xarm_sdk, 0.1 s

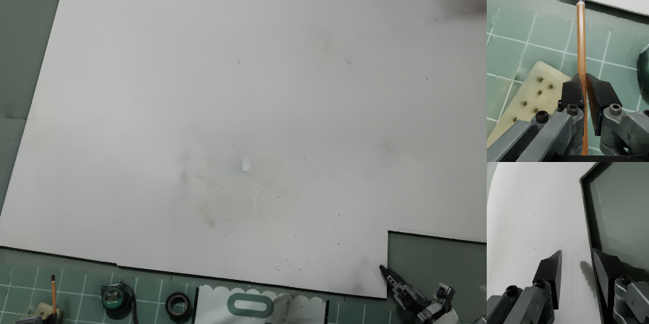R 171 -286 22, 78 39 -49, -17 -62 -76, 30. L 138 456 87, 56 4 -83, 6 -100 0, 6. Camera 138 49 1199, 26 -2 -96, -9 -100 0
right.set_servo_cartesian([171.2, -286.3, 22.3, -122.5, -25.1, -48.5])
right.set_gripper_position(251)
left.set_servo_cartesian([138.3, 455.9, 86.5, -179.9, -33.9, 3.4])
left.set_gripper_position(54)

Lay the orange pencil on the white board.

right.set_servo_cartesian([165.4, -288.3, 24.2, -121.9, -25.6, -48.7])
right.set_gripper_position(243)
left.set_servo_cartesian([138.4, 455.8, 86.6, -179.9, -33.9, 3.4])
left.set_gripper_position(0)
